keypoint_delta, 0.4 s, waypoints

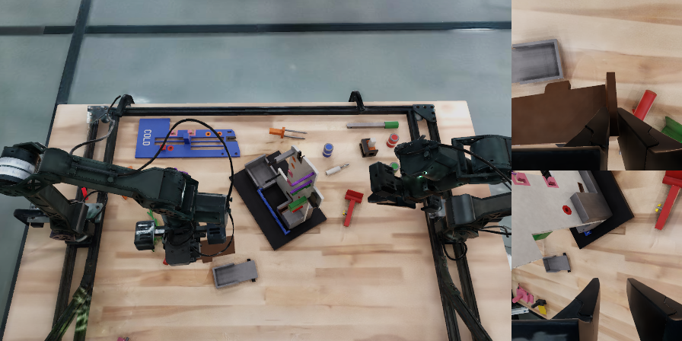R 246 822 321, -58 82 2, 82 58 -3, 19. L -168 915 243, -2 97 -23, -99 -5 -10, 6. Camera 1041, -1 90 43, 100 1 0

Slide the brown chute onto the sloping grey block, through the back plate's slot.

R500500500496497501504502500 L507497502512501505500500507
